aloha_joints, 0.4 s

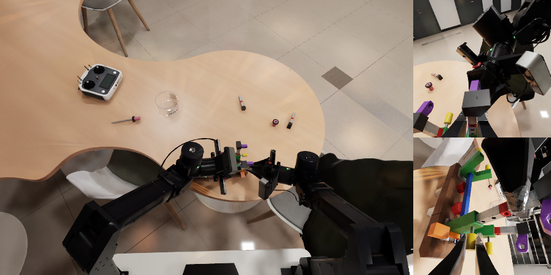R joints 1 87 36 19 -62 -93, 334 -146 123, 36 89 -27, 54 4 84, 11. L joints -42 104 64 23 40 26, 323 -112 177, 14 -96 -24, -97 -9 -21, 10. Camera 48 6 877, 48 -1 -88, -3 -100 -1
[-0.729, 1.821, 1.122, 0.406, 0.696, 0.454, 0.11, 0.023, 1.526, 0.622, 0.335, -1.077, -1.626, 0.12]

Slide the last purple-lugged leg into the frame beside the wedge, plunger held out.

[-0.730, 1.827, 1.116, 0.409, 0.689, 0.466, 0.00, 0.023, 1.526, 0.622, 0.335, -1.075, -1.626, 0.00]
